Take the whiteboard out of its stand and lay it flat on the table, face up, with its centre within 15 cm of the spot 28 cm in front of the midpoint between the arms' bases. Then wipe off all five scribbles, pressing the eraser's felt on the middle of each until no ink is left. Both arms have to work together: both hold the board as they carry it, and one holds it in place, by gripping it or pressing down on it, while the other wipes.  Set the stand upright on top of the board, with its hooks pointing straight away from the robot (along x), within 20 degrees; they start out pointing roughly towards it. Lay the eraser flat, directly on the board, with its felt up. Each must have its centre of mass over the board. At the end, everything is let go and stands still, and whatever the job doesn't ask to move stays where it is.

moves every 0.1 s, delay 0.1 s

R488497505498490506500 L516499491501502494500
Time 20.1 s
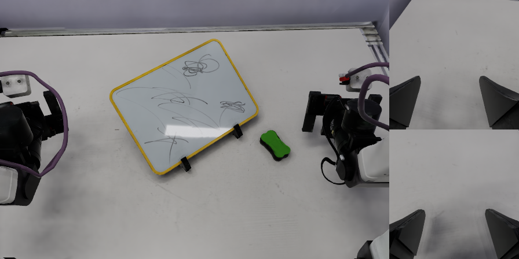C555 R581667377512533593599495488082 L410657371474520594596500527082

R476493510495480512500 L532499481502503489500
R464488515494471518500 L545497473503505483500
R459479520494468522500 L549492471505504480500
R453480518493465524500 L545491472505501478500
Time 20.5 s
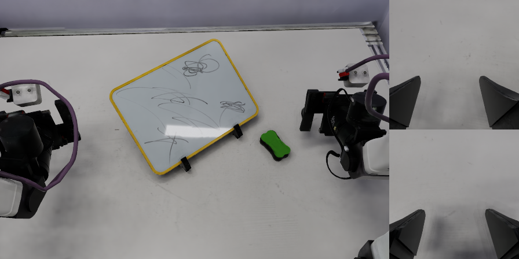C555 R575666381491538592600506507082 L423658364484521596598490519082

R449485513491463524500 L544495471503500478500
R449489509490462525500 L543498470502500478500
R449493506488462525500 L541498470502499478500
R450492505488462525500 L539499470502498478500
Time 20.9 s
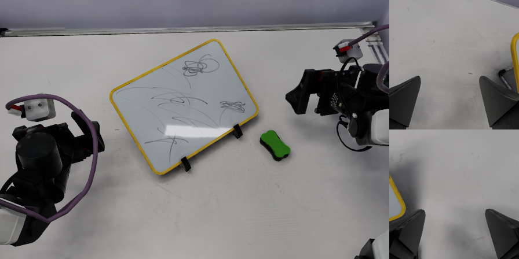C555 R564661387458538582591525534082 L438656357494520598595472512082

R451488504488462525500 L538498471502498478500
R453485504489462525500 L538498472502497478500
R453485502488461525500 L537496473502497477500
R453484500488461526500 L537495473503497477500
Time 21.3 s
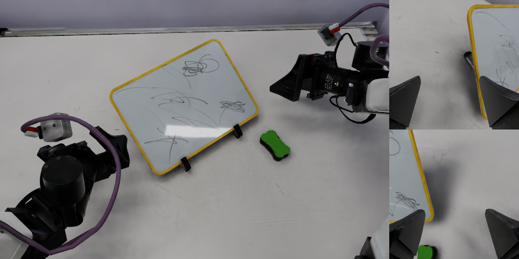C555 R552659392427533560568545558082 L455656347504519598589454505082

R453484497487461526500 L536497473502496477500
R464487491490470520500 L520497483502495483500
R477490486492480513500 L506494494503493487500
R490491484494489508500 L495489504503492491500
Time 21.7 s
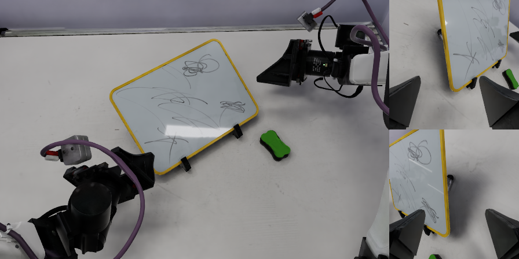C555 R541657396407521532537561570082 L468657338512518598581441501082

R495491489496494505500 L493491505503493494500
R497492494498496504500 L495494504502495496500
R498492496499496503500 L495494503502496497500
R499493497499497502500 L497495503502497497500
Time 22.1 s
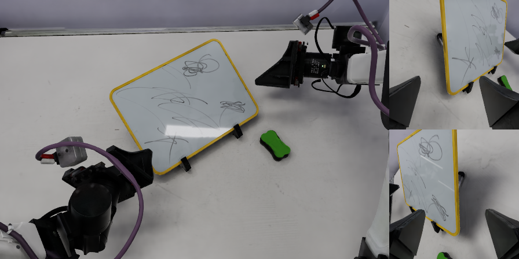C555 R539656393405518526531565569082 L467656339509516598578437503082

R499495499 L497497502501498498500
L498498501
hold
hold
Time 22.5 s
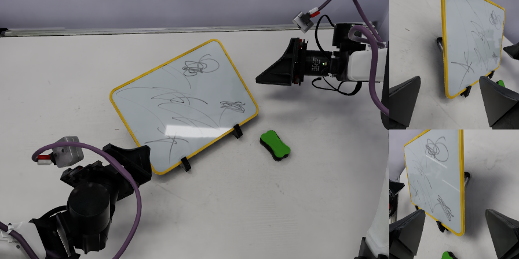C555 R539654393404516523528567569082 L466654339506514599576435504082

hold
hold
R492502505500497496469 L500503512495504501470
R483502509498493492469 L500504524490508500470
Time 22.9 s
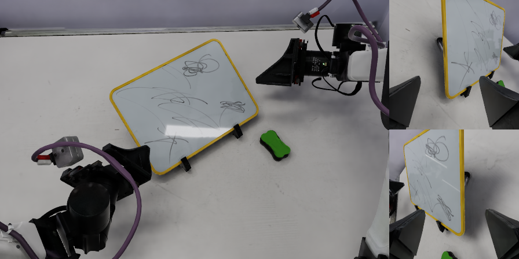C555 R539654393404517523528566569074 L466655340506515599576435505074

R476504510496491489478 L503506531487512500478
R473512504493490488500 L514504528486517499500
R480521494489493489500 L522506517488519499500
R487526491488496490500 L524510511488518500500
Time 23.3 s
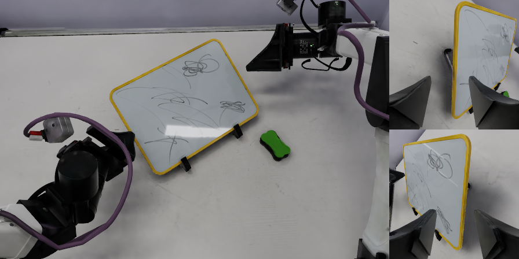C555 R531650398404522514525561575051 L461655350507523597575434510053

R492524491489497490500 L522512508489517501500
R492519494492497491500 L520510509490515501500
R494515497494498492500 L517505507493512500500
R492514495495498493500 L516503506494511501500
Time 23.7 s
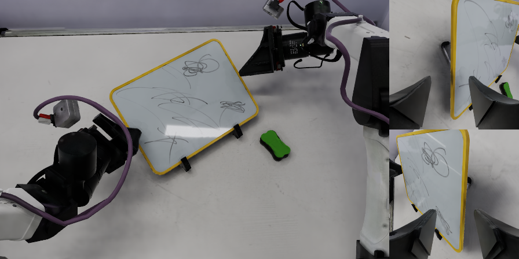C555 R528654398405529508526564572051 L464658353517532593575435509053

R493515494495498494500 L516503506495510501500
R493515497495498494500 L514502508495510501500
R493514498496498494500 L513502509495509500500
R493514498496498494500 L513501507496509500500
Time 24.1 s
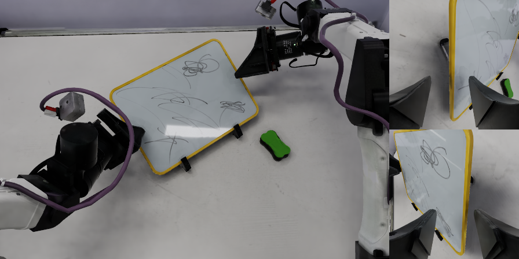C555 R526655397406532505526565572051 L465659355521537591575435509053

R495512497496499495500 L512499505497508500500
R498511497496500495500 L512498502499507501500
R500510497497500496500 L510497502500506501500
R501510498497501496500 L509496502500505501500
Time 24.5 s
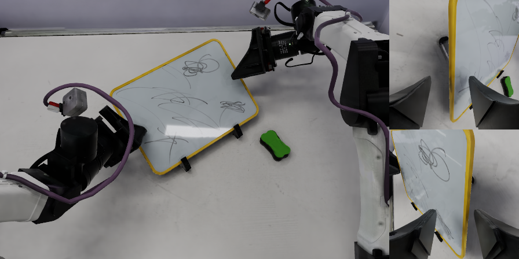C555 R524656397406535503526565571051 L466660356524540589575435509053

R500509499498501497500 L509496502500505501500
R500509500498501497500 L508496502500504500500
R500508499498500498500 L505498501
R499507499 L502501500
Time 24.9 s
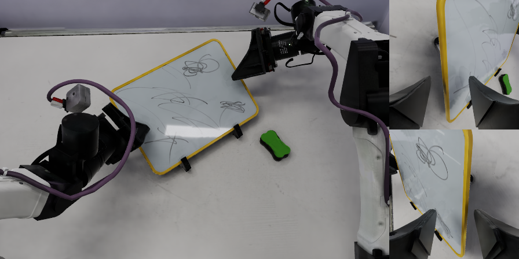C555 R525656397407536503528565571051 L468659357527540588576435506053

R499505499
hold
R500497501
R500496501
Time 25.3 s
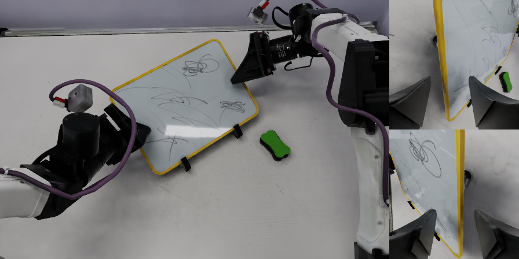C555 R524659396407537502528566569051 L468660357528540587576435506053

R500497501
hold
hold
R500499500500500500460 L500499501501499500460
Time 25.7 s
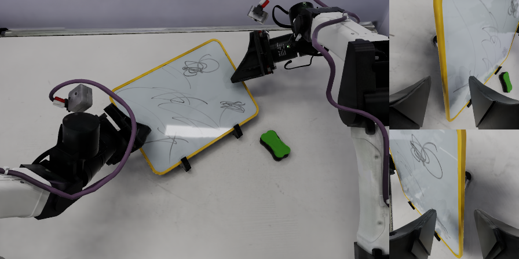C555 R524658396407537502528566570051 L468660357528540587576435506053

R500499500500500500460 L500499500500499500460
R500499500500500500460 L500499500500500500460
R500499499500500500482 L500499500501500500481
R500498500500500500482 L501499500501500500481
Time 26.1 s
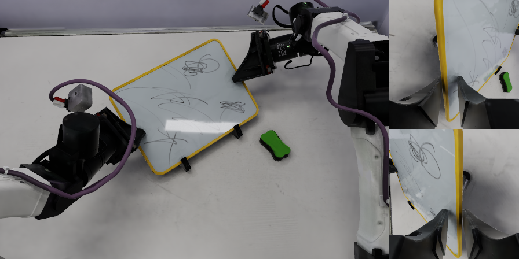C555 R524658397407538503529565570018 L468660357528540587576435506020

R500499500500500500482 L500499500500500500481
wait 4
R500489499497500499490 L501488499498500499490
R501479499495500498490 L502476499495500498490
R502473492492502497490 L501469495492501497490
R504475483489503496490 L500470490489503496490
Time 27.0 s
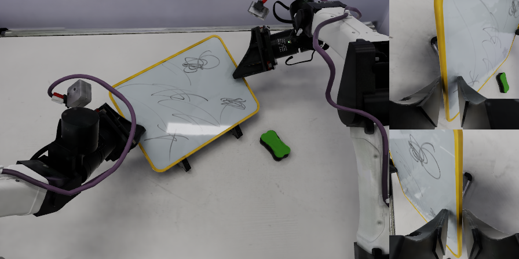C555 R525654397408538502529566570018 L468656357528541587576435506020

R507488467486507496490 L499482482487506496490
R511490458487510494490 L499488478488509495490
R511490461491510494490 L500493480491509495490
R509487465495511495490 L499492483493509495490
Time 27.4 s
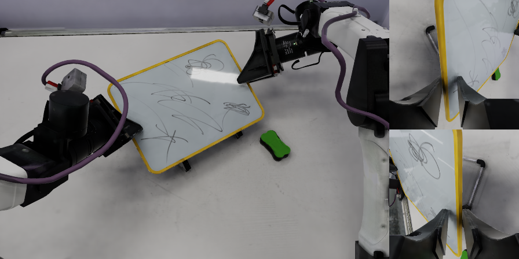C555 R527653388409541501534574558018 L468650352535550579574434509020

R507490466496512496490 L498494485493509496490
R507496460494513497490 L498497482492510497490
R507495459495513496490 L498498481493510496490
R505493460496513497490 L498497481494510496490
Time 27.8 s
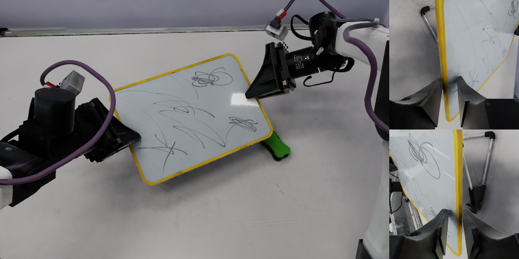C555 R531652375411546508543576548018 L468649346545554571572431507020

R505495459495512497490 L498498481494510497490
R505498458495512497490 L499501480493510497490
R504501458494512497490 L499504478493509497490
R504504456494512497490 L499505477492509497490
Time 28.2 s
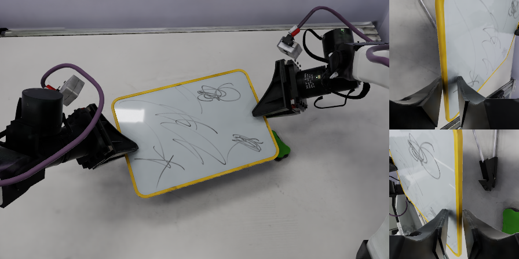C555 R533651362414549515551577538018 L468649340555557561570429503019

R503505456494511497490 L499508475492509497490
R502508455493511497490 L499511474492508497490
R502511455493510497490 L500514472492508497490
R501511467494507497490 L500513478493505497490
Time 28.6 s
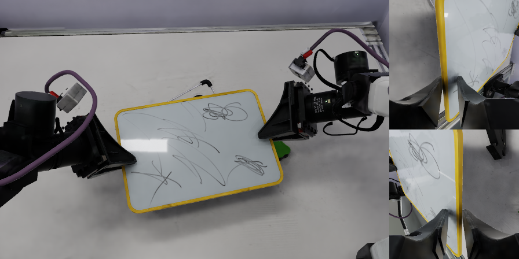C555 R535652346418553521557578526018 L468650332563560550569427500019

R501512467494507497490 L500515477493505497490
R501514465493508497490 L500517476492505497490
R501518454492509496490 L500521470490507497490
R500514464493507497490 L500517475492505497490
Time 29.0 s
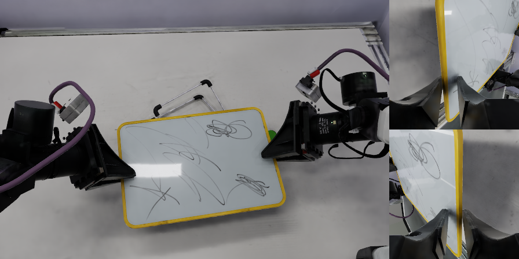C555 R536654337420555523559578519018 L468653327566561544567426500019

R500514465493507497490 L500517475492505497490
R500517463492507497490 L500519473491505497490
R500520455491508497490 L500523468489506498490
R500525458491508497490 L501527470490505498490
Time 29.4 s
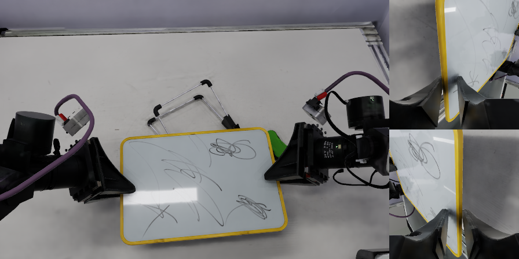C555 R537656326423558526562577512018 L468657321570561537566425499019

R500530465492506497490 L500531473491504498490
R500527477493504498490 L500526481493501498490
R500528488496503498490 L500527488495500499490
R501526496 L501525495
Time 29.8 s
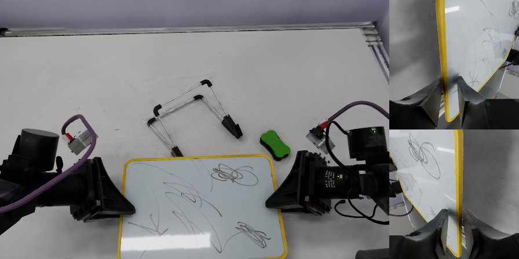C555 R537662316425561526564577504018 L468663314573562529565424501020

R501525499 L501524497
R501524500 L501523497
R500521502 L501519499
R500520502 L500518499
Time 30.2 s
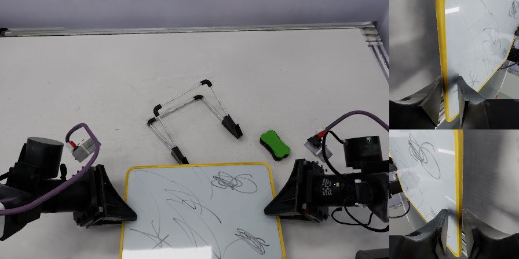C555 R537667315425562525564577502018 L468669313573563528565424502020

R500516502 L500514499
R500514502 L500513499
R501514502 L500513499
R501516501 L501514499
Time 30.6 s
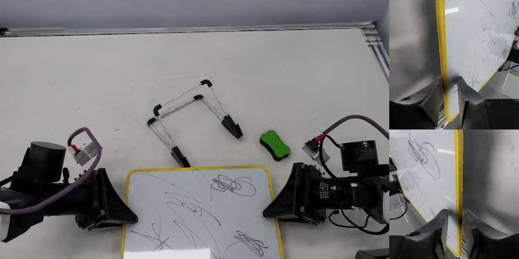C555 R537671315426562525564577502018 L468672313573563528565424502020

R501516501 L501514498
R500514501 L500512498
R500510501 L500509498
R500508500 L500506498
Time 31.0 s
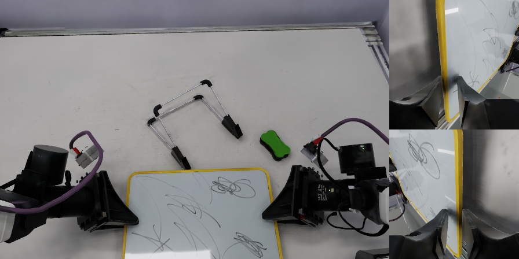C555 R537673315426562525564576502018 L468675313573563528565424503020

R501507499 L501505498
R501507499 L500505497
R500507498 L500505497
R500507498 L500505496
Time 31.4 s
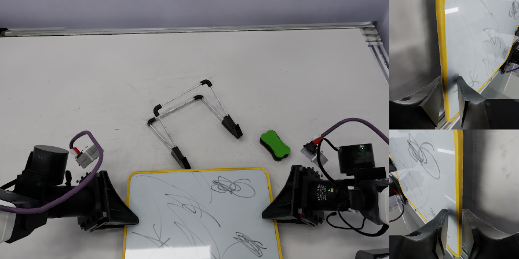C555 R537674315426562526565576502018 L468675314573563528565424502020

R500507498 L500505496
R501506498 L501504497
R501504499 L501502498
R501502500
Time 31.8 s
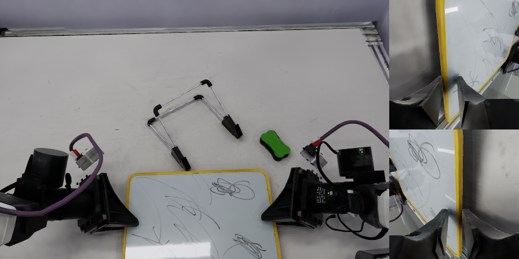C555 R537675315426562526565576502018 L468676313573562529565424502020

hold
hold
hold
hold
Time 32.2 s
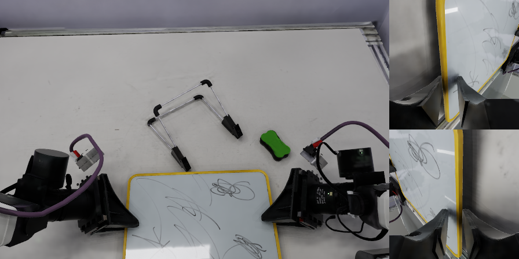C555 R537675315426562526565576502019 L468676313572563529565424502020

hold
hold
hold
R502501502500499493514 L498499502500501506514
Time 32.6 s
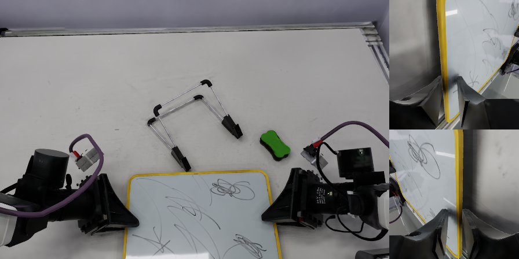C555 R537675315427562527565576502019 L468676313572563529565424504020

R505501504500499486500 L496500503500501513500
R506500504500499479500 L494500504500501521500
R509501504500501474492 L491502502500501527491
R510504503499503471489 L489505499499501530489
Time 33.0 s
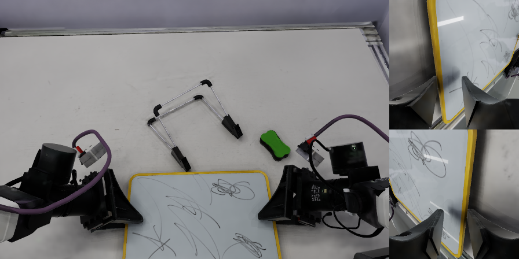C555 R537675315433570526573568506030 L469676314566569529572430503031

R509504502498504471491 L488506497498500531492
R507503503499504473500 L490505498499500530500
R507503503499504474500 L490507499498500530500
R506503504500504476500 L491507500498499528495
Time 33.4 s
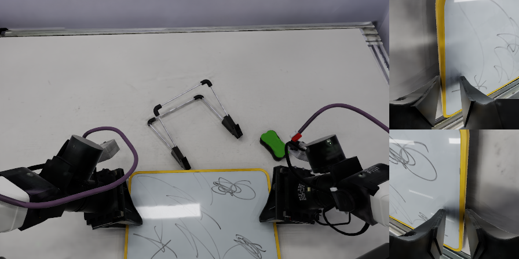C555 R538676315455585527589545507025 L468677313545585528588452503027

R505504505500504477506 L492505502499499526495
R503503504500503482500 L493505501500499521505
R502503504500503487500 L494504501500500516500
R502502503500503493500 L493503500499500510500
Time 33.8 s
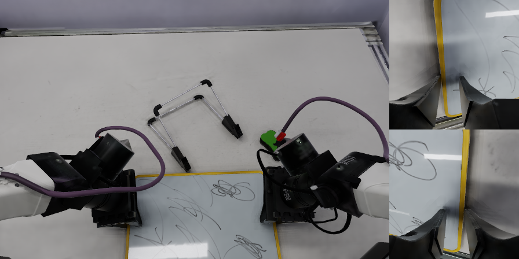C555 R539677315475592529597524507023 L468678314525593527596473504024

R502500503499503497500 L493502500499501506500
R502496502 L492497499499502504500
R504491502 L491492499499502504500
R504479502 L491480499499502504500
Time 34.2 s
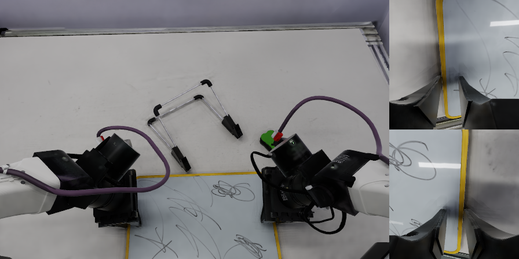C555 R539677315479593529598520506022 L467678314522594527597476505023

R503468501 L492468499499502504500
R501470503 L492470498499503504500
R502480501 L489481495498503505500
R506494496497501498500 L484496491496503507514
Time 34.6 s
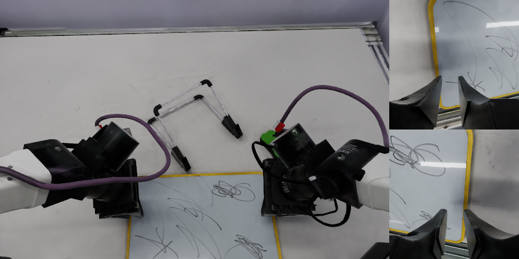C555 R538670316478593530598521506022 L469670316524592530596473505022

R506498496496501498500 L483502490495503508500
R504497499 L486501492496503507496
R503496500 L487501493497503506486
R501496501 L489500494497503505489
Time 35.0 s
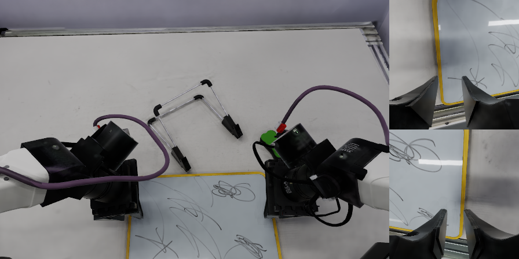C555 R540670315480594528598519505022 L468670314522593528597475505027

R499496502 L492499497499503504500
R499498501 L494499499499502503500
L497499500
L498500501
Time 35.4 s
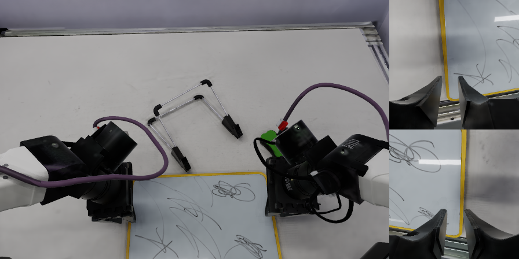C555 R540669316480594528598520504022 L466670313519595525598479503022

hold
hold
hold
hold
R504499515503494498536 L502502502500500495479
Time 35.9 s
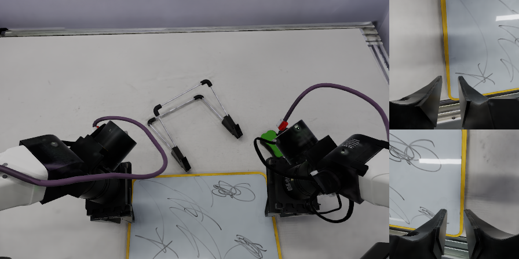C555 R540669315480594527598520504022 L465670313519595525598480503022

R507497529505489496536 L504504503499501491479
R508496538506486496527 L505506503498501488488
R507493544508483496500 L508509499496503485500
R507493545509480496500 L510510496496505483500
